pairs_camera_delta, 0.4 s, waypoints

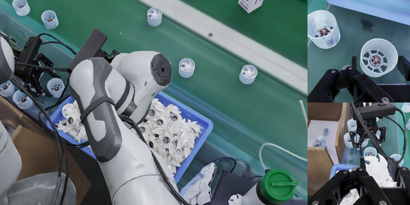R -209 -74 1079, -66 -2 75, 46 -80 38, 40. L -336 -54 1327, 62 47 63, -28 88 -39, 66. Camera 1220, 0 -41 -91

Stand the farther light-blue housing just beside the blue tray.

R: position x=+0 y=+0 z=+0 rotation rx=-0.1 ry=-0.1 rz=+0.0 grip=-39 | L: position x=+3 y=+4 z=+7 rotation rx=+0.2 ry=+0.1 rz=+0.0 grip=-40
